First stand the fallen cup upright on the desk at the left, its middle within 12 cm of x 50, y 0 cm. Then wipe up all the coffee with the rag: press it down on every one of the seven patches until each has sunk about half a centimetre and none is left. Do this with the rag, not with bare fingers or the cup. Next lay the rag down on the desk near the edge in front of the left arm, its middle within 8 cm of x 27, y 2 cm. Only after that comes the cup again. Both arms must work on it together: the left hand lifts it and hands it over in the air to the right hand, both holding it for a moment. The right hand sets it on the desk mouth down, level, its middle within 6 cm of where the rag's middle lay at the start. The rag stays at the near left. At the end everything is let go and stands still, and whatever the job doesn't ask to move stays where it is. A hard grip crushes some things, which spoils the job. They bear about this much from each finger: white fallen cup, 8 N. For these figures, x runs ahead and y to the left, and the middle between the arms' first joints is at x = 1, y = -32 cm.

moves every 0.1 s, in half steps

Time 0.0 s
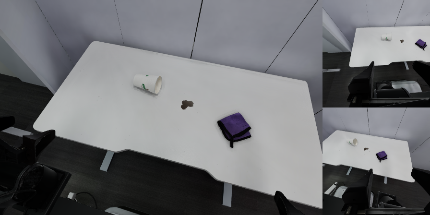C559 R567587258507563578600497494100 L430587292526566571595498468100

L503502503495504504500
L506504507487506506500
L512512515471514514500
L519516524458522522500
L523518533452528528500
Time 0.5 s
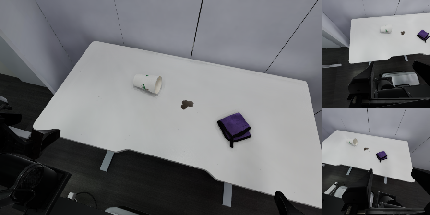C559 R567587258507563578600497494100 L431590294523580555592499462100

L527520538452532530500
L530524544454534529500
L534526549456536530500
L539532560459538532500
L543536567461540531500
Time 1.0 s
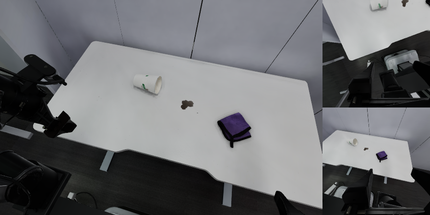C559 R567587258507563578600497494100 L437596303512598517580501441100

L553544579465546530500
L559550588468550527500
L563556595475552523500
L566560598481552520500
L567558600487552514500
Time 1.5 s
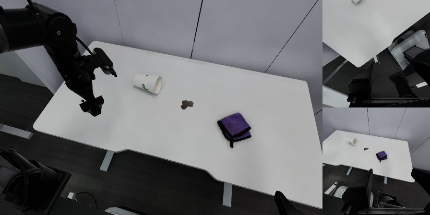C559 R567587258507563578600497494100 L449607322494600494556498417100

L569560600492552510500
L569560600496550507500
L569562600500550506500
L569562601503548503500
L569562600505548503500
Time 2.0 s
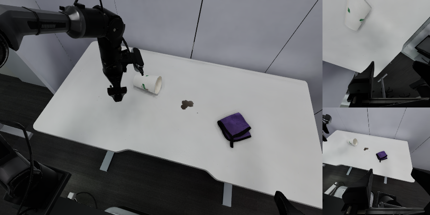C559 R567587258507563578600497494100 L463621344487599494526498403100

L570560599506548500500
L570560599508548500500
L570560599512548499500
L570560599512546499500
L570560599515546500500
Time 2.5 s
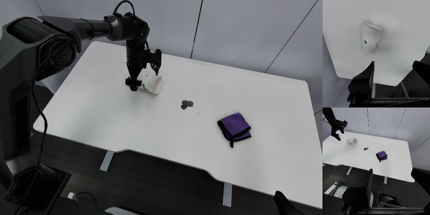C559 R567587258507563578600497494100 L476635365488599505494504400100

L570560599516546500500
L562552585516540500500
L554544570516534498500
L540528547512524499500
L530518533508518500500
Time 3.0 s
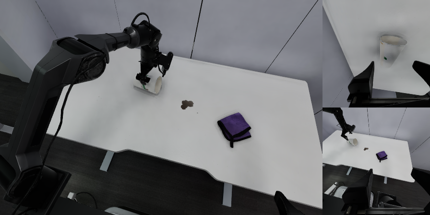C559 R567587258507563578600497494100 L486645381491598517472514405100

L519508516504512501500
L514502505502508499500
L510500499
L508498500
L508498498
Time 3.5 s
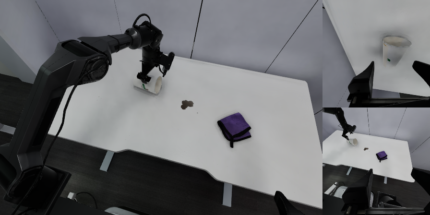C559 R567587258507563578600497494100 L487646383492598518469515406100

L508500498
L508500498
L506500498
L504500499
hold
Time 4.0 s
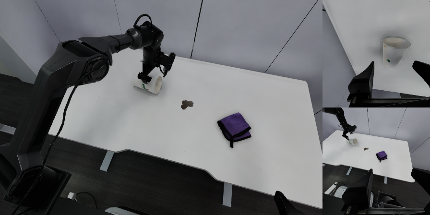C559 R567587258507563578600497494100 L488646383492598518468515407100

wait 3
L498518494502500508500
L497536488504502515500
L494564487506502523500
L491584488508502529500
L489582497509500526500
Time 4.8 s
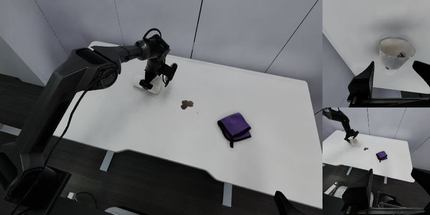C559 R567587258507563578600497494100 L488654381482596521464513408100

L489568507508498521500
L491540513508496512500
L493522512506496509500
L493508506504496505487
L494502502501496504487
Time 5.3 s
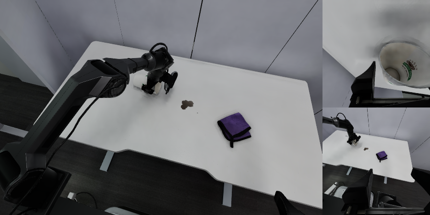C559 R567587258507563578600497494100 L488665382474593526462515409090

L493498498501496502494
L493498498
L493498498
L493498498
L493498498
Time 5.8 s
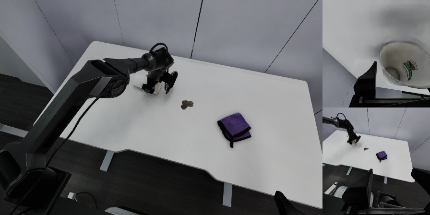C559 R567587258507563578600497494100 L487665383474593526463515409087

L495498495
L495498497499498502488
L498498499499500502488
L500498500500500500494
L503498503
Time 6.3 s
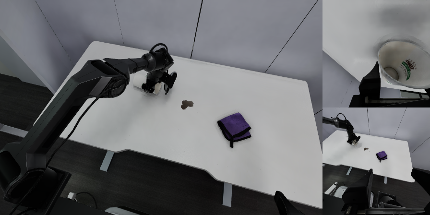C559 R567587258507563578600497494100 L486665382472593525463514408076

L503498503
L503498503
L503498503
L503498503
L502498501
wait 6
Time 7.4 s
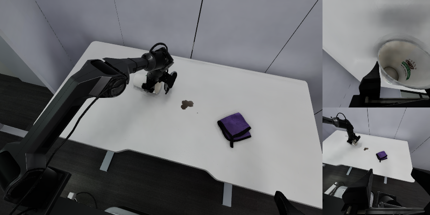C559 R567587258507563578600497494100 L486664382472593525463514408076

hold
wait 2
L500500500500500500506
L500498500500500500506
L500500500500500500495
L500500500500500500493
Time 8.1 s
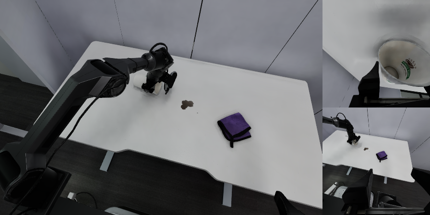C559 R567587258507563578600497494100 L486664382472593525463514408077

hold
hold
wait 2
L498488501496502495500
L495474504494502487500
L491450505488504472500
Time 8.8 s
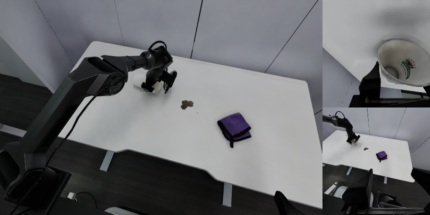C559 R567587258507563578600497494100 L486662381476594524462514408076

L488432508486506462500
L484434511486506464500
L490446509488504470500
L495472504493502481500
L501492498495502489500
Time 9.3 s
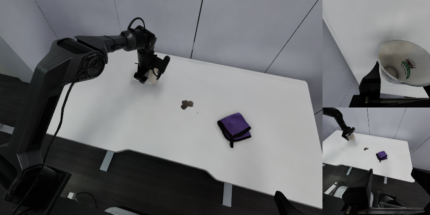C559 R567587258507563578600497494100 L484651383495598517463514408076

L503500497
hold
hold
hold
hold
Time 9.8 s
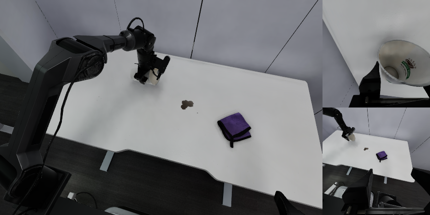C559 R567587258507563578600497494100 L484651383497599516463514408076

hold
hold
L493498504506496500500
L485498506511492501500
L463494516526478495500
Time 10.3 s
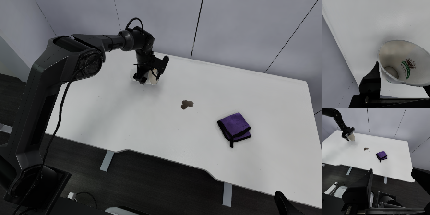C559 R567587258507563578600497494100 L483651383498598519466517408076

L445490527539468490500
L439488533544462478500
L434486539543462468500
L438484538538464457500
L443482536532466450500
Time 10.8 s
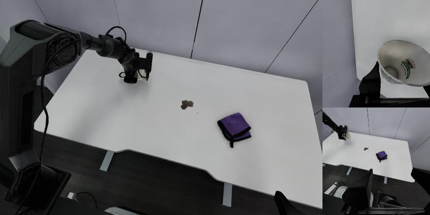C559 R567587258507563578600497494100 L469649388506589545495545411076

L449482533524470444500
L452484530519472441500
L455484527512476439500
L459484524507476436500
L464484520501480435500
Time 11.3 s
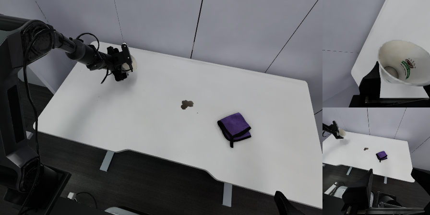C559 R567587258507563578600497494100 L458646394529576558533549419076

L465486518499484434500
L465492516492486434500
L465500509488490433500
L465504509486494433500
L467502515486498433500
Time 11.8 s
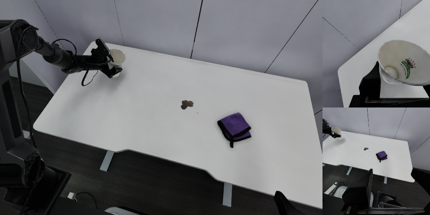C559 R567587258507563578600497494100 L448645398554559560560524423076

L473508514484500440500
L478518510484500448500
L491532505487502466500
L500540500491502482500
L506538498494502491500
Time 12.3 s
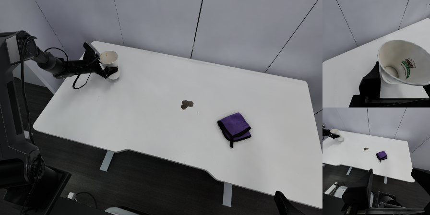C559 R567587258507563578600497494100 L443650400567548557565501424076

L508534500496502495500
L509522502
L509514502
L507506502
L507504502
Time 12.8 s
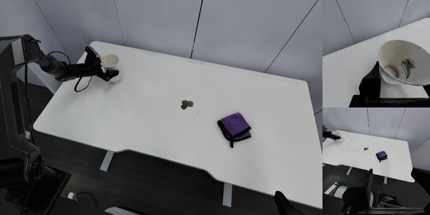C559 R567587258507563578600497494100 L444654399567549556565498424076

L505502503
L505502503
L505500505
L507500504
L505500503
L504500501
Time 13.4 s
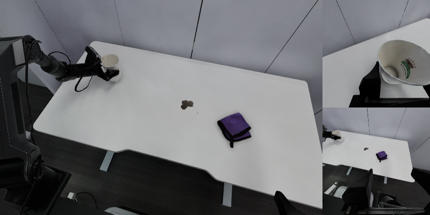C559 R567587258507563578600497494100 L444654400568548556564498423076

L504500499
hold
hold
hold
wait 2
L500500500500500500525
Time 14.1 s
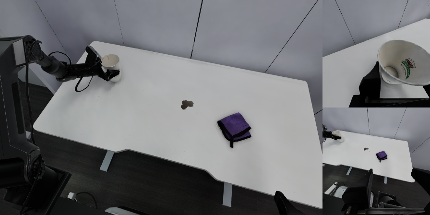C559 R567587258507563578600497494100 L444654400568547556564498423082

L500502500500500500525
L500502500500500500512
hold
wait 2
R501506504494498500500 L486488487499500502500
R501512510486496502500 L471476477
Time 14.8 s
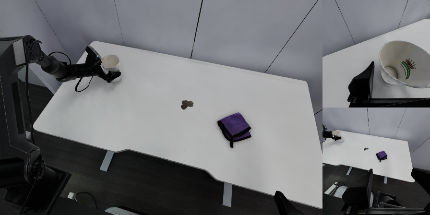C559 R567588258506564577600497494100 L444653399568548556564498423099

R502526524466494505500 L448454454497500505500
R504538536450490505500 L423438436496500507500
R508544545443490503500 L425436423494486508500
R510544551442488501500 L438442417493472506500
R510550559442486499500 L473468433497458505500
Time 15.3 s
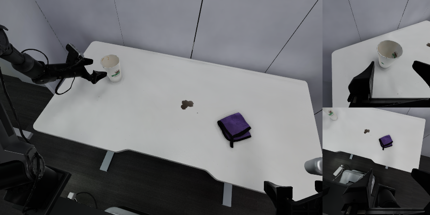C559 R567597264498589546600501501100 L432641386561551561571497430099

R510556568442486499500 L500492452499450504500
R513568579445484496500 L505504472499456504500
R514576589449482495500 L505506482499468504500
R516584595459480495500 L497502490499482504500
R516586597469480492500 L496500493499492502500
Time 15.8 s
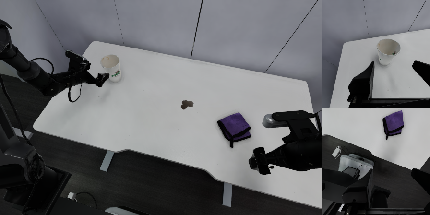C559 R570613280497600507599502511100 L433641382544551574586499449099

R514590598477480492500 L496500493
R514588598485482492500 L500502492
R514590598492482494500 L499502490
R514590598496482495500 L499502490
R514592598500480494500 L500500492
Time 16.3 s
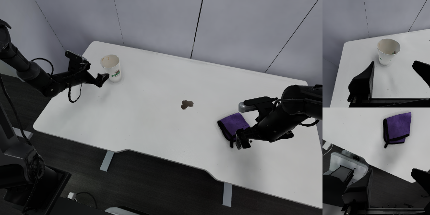C559 R572630297500600497598500521100 L433641382544551574586499450099

R514592598502480493500 L499500496
R514592598507482494500
R514592598509482494500
R511578586511484495500
R509566572509486495500
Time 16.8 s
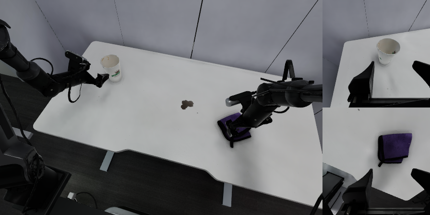C559 R575649316504600500595496531100 L433640381544552574586499450099

R505546550508488498500
R504532536506490498500
R501518520504494499500
R501510512
R502506506
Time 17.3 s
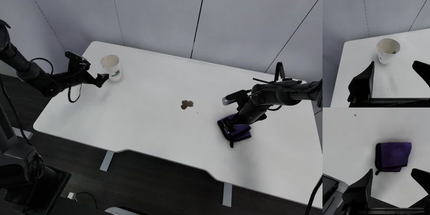C559 R576655323505600504593494535100 L433640381544552574586499450099

R501504504
R501504504
R501506504
R501504504
hold
hold
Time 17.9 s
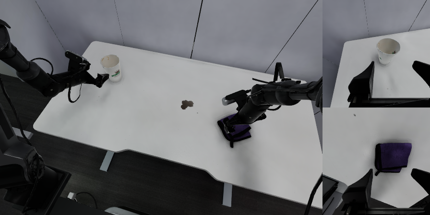C559 R576656323505600505593493536100 L433640381544552574586499450099

hold
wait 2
R484514502500500500460
R469526502500502500460
R447546504500504500460
R433558506500508500466
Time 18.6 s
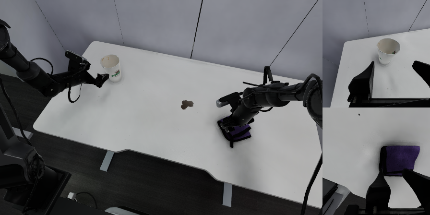C559 R571661324506600504593493537046 L433640381544552574586499450099

R450554505500506500479
R470542504500506500493
R488536503
R499534502
R501534502
